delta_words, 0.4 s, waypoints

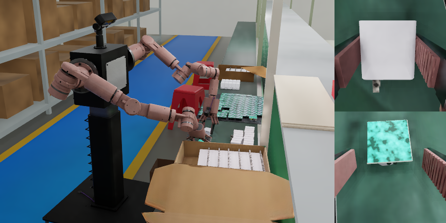R 177 818 1753, 25 76 60, 92 0 -39, 67. L 225 809 1894, -13 96 -23, -85 1 53, 48. Camera 839, 0 34 94, 100 0 0

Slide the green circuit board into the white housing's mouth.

R near 1 tipaway 0 close 35 L right 0 close 11
